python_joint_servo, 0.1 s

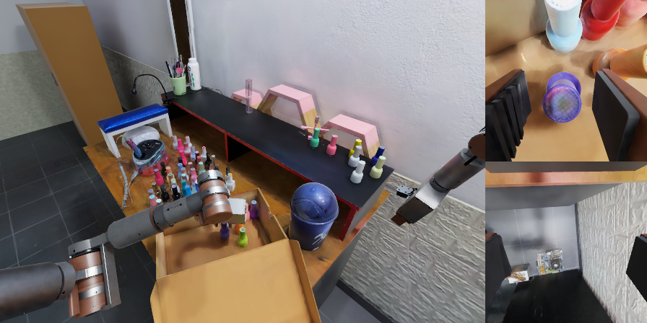R joints -62 43 98 -119 55 127 -8, 579 -459 167, 27 -1 -96, 60 -78 17, 72. L joints -130 -99 150 -87 -13 105 -69, 616 60 76, 34 -3 -94, -9 -100 0, 37. Torso joints 542. Base. Head 0 37. Camera 149 -1 676, 80 0 -61, 0 -100 0
right.servo_j([-1.089, 0.743, 1.702, -2.078, 0.966, 2.211, -0.132])
right.gripper.move(0.072)
left.servo_j([-2.275, -1.724, 2.611, -1.511, -0.225, 1.828, -1.212])
left.gripper.move(0.037)
torso.move(0.542)
base.move(0.000, 0.000, 0.000)
head.move(0.000, 0.652)

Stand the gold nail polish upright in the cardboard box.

left.servo_j([-2.310, -1.736, 2.591, -1.533, -0.248, 1.888, -1.210])
